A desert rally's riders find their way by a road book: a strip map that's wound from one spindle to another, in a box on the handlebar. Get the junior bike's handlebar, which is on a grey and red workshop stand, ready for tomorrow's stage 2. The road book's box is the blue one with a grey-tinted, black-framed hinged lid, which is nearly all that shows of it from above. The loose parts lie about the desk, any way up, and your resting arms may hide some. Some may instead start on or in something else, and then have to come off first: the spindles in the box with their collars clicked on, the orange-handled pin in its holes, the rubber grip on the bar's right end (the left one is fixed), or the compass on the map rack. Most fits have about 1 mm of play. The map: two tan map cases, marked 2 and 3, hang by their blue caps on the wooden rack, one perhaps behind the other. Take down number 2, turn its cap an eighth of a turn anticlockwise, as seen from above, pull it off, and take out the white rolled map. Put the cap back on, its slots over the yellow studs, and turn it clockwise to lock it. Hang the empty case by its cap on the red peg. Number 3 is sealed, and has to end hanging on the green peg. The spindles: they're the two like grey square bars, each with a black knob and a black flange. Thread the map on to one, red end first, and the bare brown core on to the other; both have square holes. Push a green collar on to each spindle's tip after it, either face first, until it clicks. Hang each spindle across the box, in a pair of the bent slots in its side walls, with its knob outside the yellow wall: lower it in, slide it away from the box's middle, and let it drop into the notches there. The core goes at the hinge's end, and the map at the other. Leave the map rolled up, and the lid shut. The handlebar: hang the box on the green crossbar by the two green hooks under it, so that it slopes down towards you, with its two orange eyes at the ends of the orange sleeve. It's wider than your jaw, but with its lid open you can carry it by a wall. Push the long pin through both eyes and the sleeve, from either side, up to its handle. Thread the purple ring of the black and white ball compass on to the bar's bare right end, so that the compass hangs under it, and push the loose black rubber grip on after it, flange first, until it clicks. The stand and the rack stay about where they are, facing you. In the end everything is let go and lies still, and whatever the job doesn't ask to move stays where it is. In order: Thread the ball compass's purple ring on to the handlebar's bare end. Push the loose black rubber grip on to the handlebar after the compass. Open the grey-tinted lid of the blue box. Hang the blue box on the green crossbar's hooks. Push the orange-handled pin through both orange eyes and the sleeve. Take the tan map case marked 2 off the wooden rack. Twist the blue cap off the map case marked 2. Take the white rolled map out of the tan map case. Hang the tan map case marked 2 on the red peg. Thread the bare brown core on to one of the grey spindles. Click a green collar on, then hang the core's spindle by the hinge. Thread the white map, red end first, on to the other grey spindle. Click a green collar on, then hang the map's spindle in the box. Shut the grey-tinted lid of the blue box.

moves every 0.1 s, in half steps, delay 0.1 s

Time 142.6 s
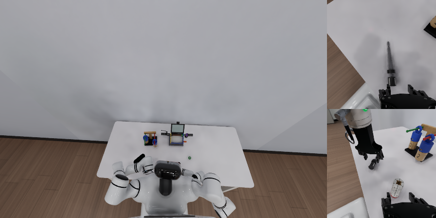C551 R504806325438571534547499588051e584738253 L462807323487598515572499570048e423737301

L493508489498490498500
L495508488498492498500
L497504494e493494509
Le495492513
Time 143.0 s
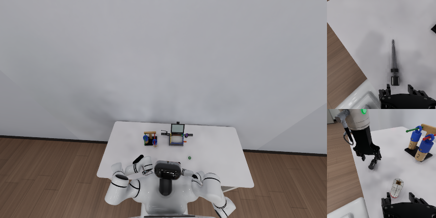C551 R504806325438571534547499588051e584738253 L461809321487598512568500573048e422738300

L498500504
hold
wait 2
R487516509 L498522504
R475528515500502500500 L494540505500498500500
